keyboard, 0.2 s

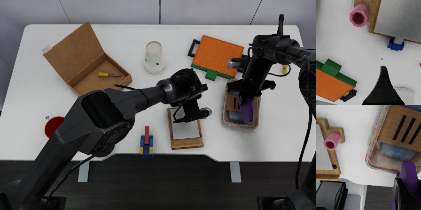R 270 730 320, -2 96 -27, 100 4 8, 12. L 78 764 347, 2 96 27, -95 11 -28, 46. Camera 857, -1 92 39, 100 1 0

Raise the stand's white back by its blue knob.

R> x12 L> d3 f7 s1 i2 e4 j2 x1
